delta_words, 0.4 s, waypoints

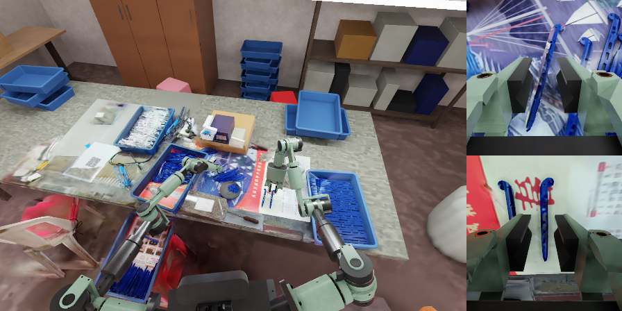R 192 1122 713, -3 100 -9, 96 0 -27, 21. L -124 1155 910, 41 76 50, 78 0 -63, 23. Camera 1181, -2 76 66, 100 3 0

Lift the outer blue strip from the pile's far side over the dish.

R right 0 tipaway 0 open 1 L right 2 down 2 near 2 tipaway 0 open 1
